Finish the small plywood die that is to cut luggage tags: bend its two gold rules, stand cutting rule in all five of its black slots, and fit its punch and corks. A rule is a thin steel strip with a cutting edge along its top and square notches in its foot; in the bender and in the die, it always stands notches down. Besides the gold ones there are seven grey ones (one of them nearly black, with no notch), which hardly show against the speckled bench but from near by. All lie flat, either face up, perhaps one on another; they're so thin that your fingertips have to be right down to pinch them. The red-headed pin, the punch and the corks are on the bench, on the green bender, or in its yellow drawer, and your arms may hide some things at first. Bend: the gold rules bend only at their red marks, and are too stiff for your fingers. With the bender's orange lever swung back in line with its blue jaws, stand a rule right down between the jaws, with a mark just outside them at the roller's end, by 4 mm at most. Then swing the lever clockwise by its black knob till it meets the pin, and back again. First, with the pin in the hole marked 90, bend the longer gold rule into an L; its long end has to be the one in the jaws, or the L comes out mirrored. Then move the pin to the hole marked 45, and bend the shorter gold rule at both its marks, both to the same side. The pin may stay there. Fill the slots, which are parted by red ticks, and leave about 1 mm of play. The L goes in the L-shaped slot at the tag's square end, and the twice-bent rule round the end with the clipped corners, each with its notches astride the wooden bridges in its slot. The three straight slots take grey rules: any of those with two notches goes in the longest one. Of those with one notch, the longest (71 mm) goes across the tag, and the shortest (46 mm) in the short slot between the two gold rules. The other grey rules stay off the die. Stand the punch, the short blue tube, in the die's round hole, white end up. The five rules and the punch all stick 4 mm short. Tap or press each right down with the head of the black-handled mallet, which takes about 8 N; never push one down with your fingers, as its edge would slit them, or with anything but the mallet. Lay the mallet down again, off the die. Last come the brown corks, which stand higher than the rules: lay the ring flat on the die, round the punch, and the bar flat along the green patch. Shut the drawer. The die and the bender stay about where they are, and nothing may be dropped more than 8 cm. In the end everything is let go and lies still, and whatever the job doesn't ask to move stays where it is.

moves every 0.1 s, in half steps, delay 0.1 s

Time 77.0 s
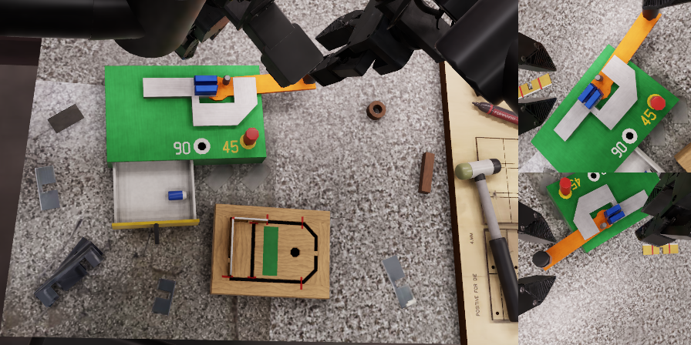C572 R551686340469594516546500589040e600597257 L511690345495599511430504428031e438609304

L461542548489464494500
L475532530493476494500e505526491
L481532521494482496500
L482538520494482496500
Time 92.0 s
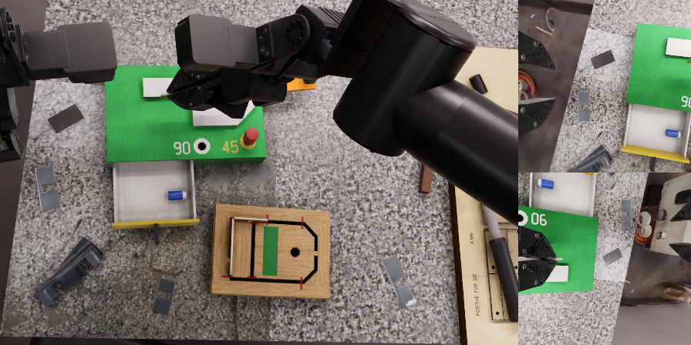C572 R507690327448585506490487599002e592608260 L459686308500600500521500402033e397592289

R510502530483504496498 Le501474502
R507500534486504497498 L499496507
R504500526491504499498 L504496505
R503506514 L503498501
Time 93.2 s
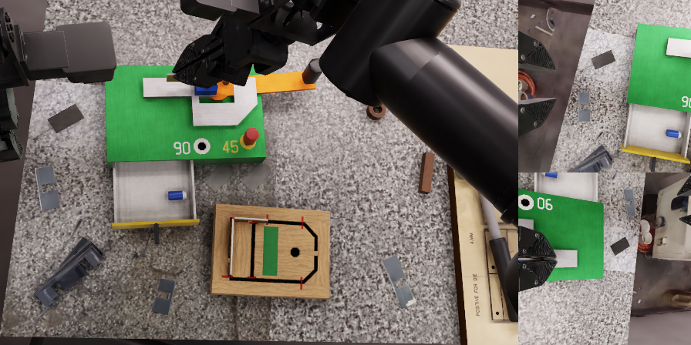C572 R509694334450587497492500600002e581610265 L458686308500600500521500402033e397586290

Le501490502
L503498503
L503498501
hold
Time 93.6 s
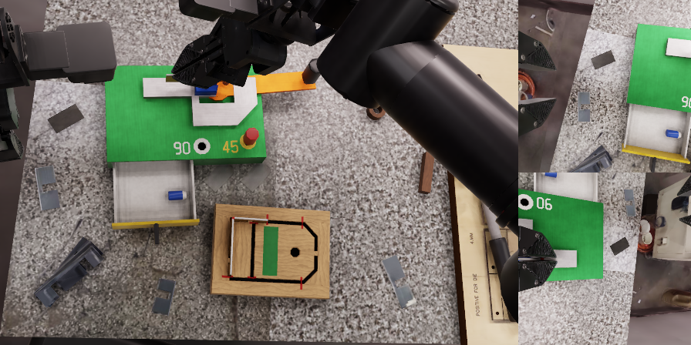C572 R509694334450586497492500600002e581611265 L459686308500600500521500402033e397585290

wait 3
R500504500
R500508500
R500508500
R500506500
R498504501
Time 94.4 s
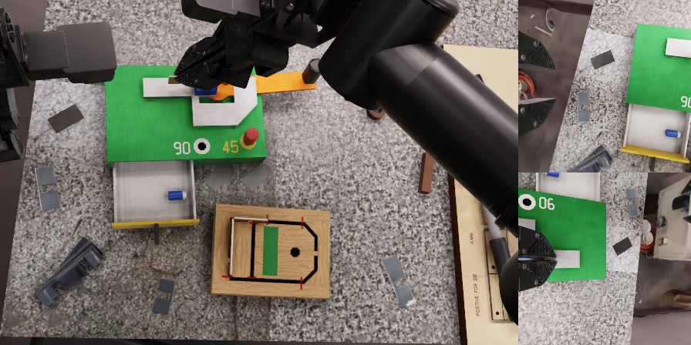C572 R509695334450587496493500600002e581611264 L459686308500600500521500402033e397585290

R497504499
R496506500
R496506500
R497504499
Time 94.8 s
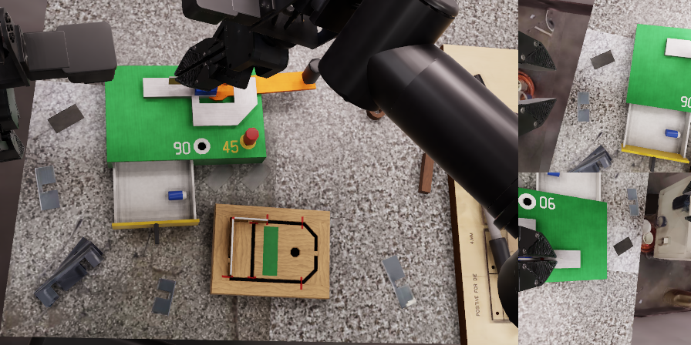C572 R509696333450587496493500600002e581612264 L459686308500600500521500402033e397585290

hold
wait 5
R498504501
R498506501
R497510499
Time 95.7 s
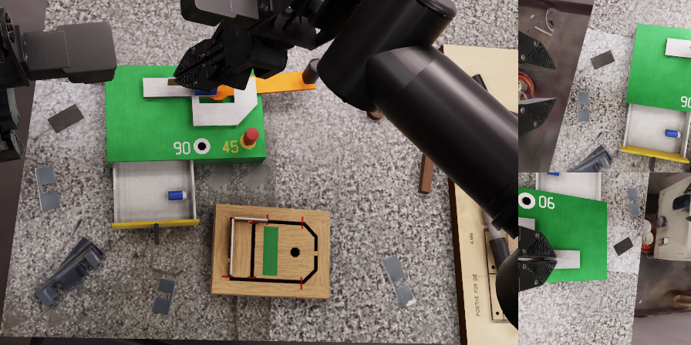C572 R509697333450586496492500600002e580612264 L459686308500600500521500402033e397585290

R500510500
R500506500
hold
R500500500498500501514
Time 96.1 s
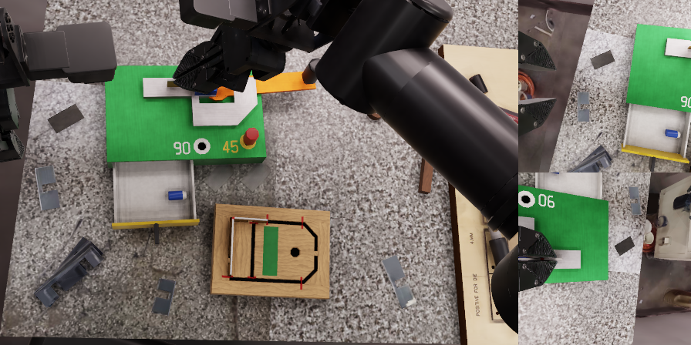C572 R509698333450587497492500600002e580613264 L459686308500600500521500402033e397585290

R500500500498500501514
R500500500500500500512
R497500499500500500505
hold
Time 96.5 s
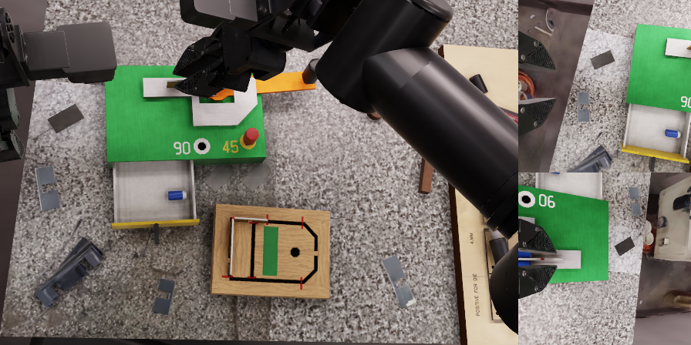C572 R509698333450586496492500600015e579613264 L459686308500600500521500402033e397585290

hold
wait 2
R500482500
R500462500
R532458509501500491526
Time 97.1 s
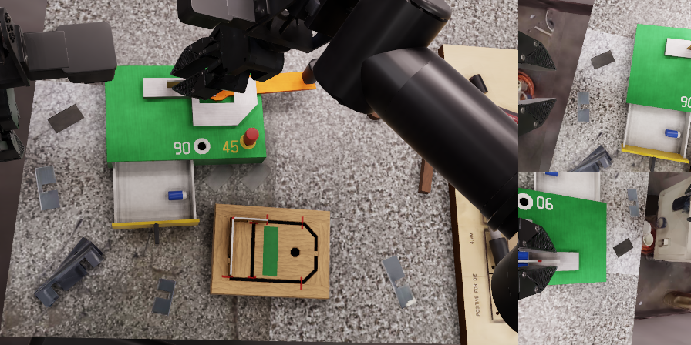C572 R508696333450586496492500600016e580612264 L459686308500600500521500402033e397585290

R562466513502502480526
R566476514502502480520
R565478510502500480507
R574482511501502476500
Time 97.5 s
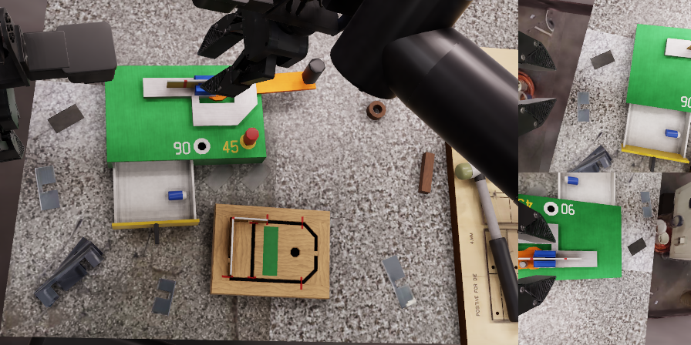C572 R518691334460592497493501600040e584606265 L459686308500600500521500402033e397585290

R576480512503502475500e514480498
R547486509503500486500e510494498
R542486507501502487500
R561484507501502480500
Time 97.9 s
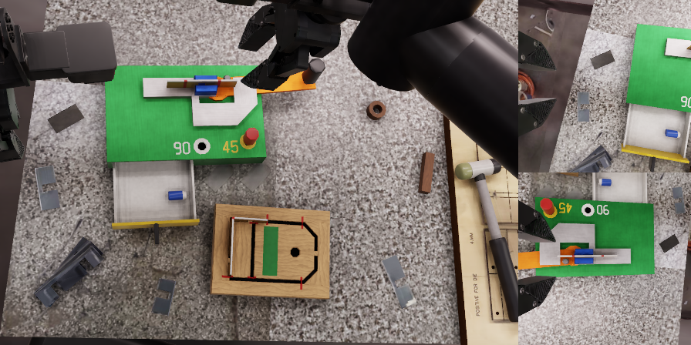C572 R530688336474596498494500600041e586601265 L459686308500600500521500402033e397585290

R574478513503502475500
R549486510502500484500
R542488507501500487500
R551488507500502485500
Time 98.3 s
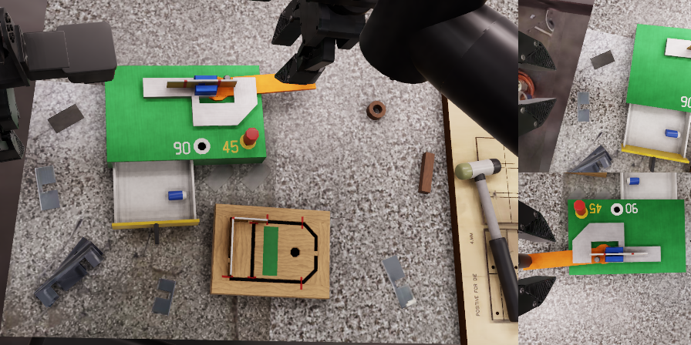C572 R541685337486599499495500600041e587597265 L459686308500600500521500402033e397585290

R551486509502502484500
R544488508501502487500
R536490504500502489500e506500498
R526492505501500493500e505506496
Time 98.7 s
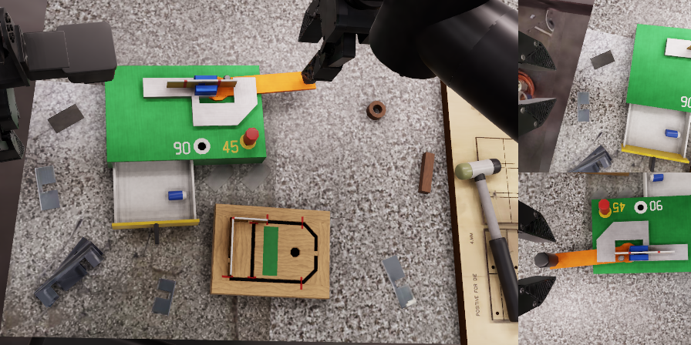C572 R550683339497600500495500600041e588595266 L459686308500600500521500402033e397585290

R509506501
R506514498
R506516500
R507514501499502498500
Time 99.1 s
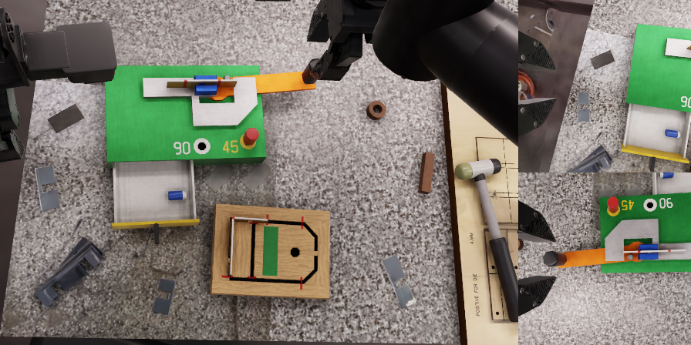C572 R552684339498600500495500600041e588596265 L459686308500600500521500402033e397585290

R507516501
R503516501
R502510499
hold
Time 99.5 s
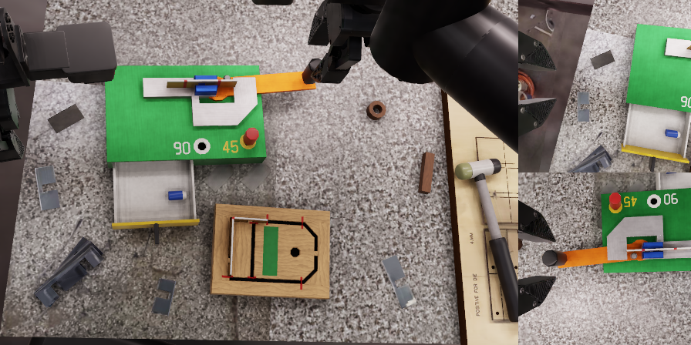C572 R553687339499600500496500600041e588597265 L459686308500600500521500402033e397585290

hold
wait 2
R502516499
R502530499
R500540496
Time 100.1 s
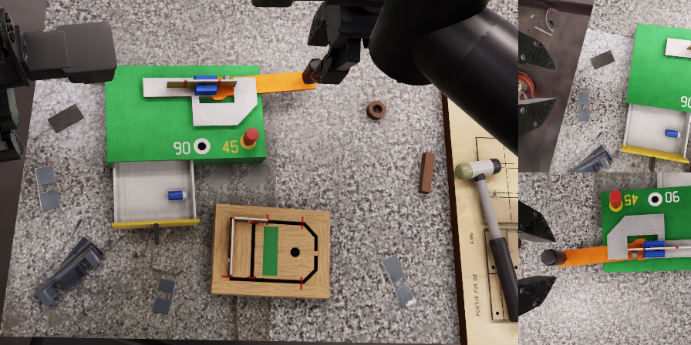C572 R553689339499600500496500600041e587598265 L459686308500600500521500402033e397585290

R500540496
R500524496499500498468
R501508497499500498468
R500500500500500500476
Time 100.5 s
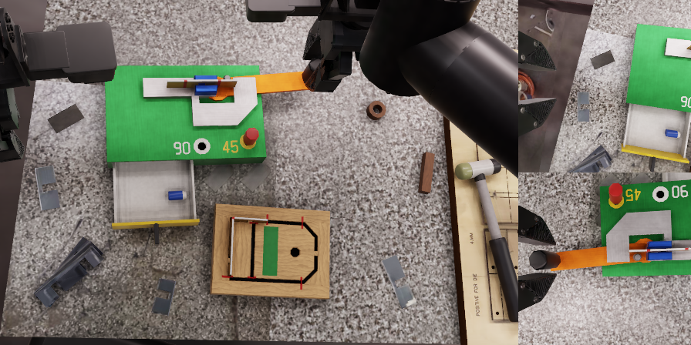C572 R553695339500600500496500600028e586602265 L459686308500600500521500402033e397585290

R500500500500500500487
R500498500500500500487
R500498500500500500487
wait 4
R499506472
R500512442
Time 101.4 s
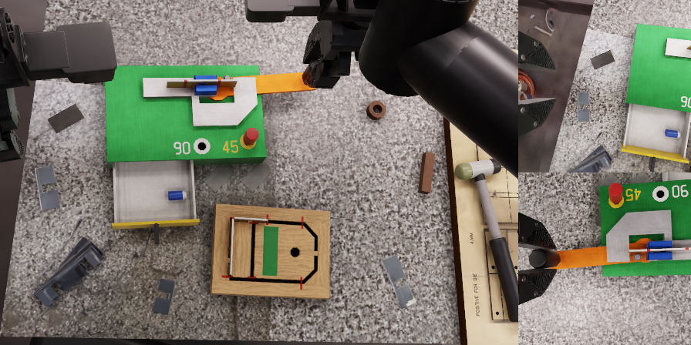C572 R553695338500600500496500600023e587602265 L459686308500600500521500402033e397585290

R497512456
R490512450e530514479
R486512428e536516472
R485512441
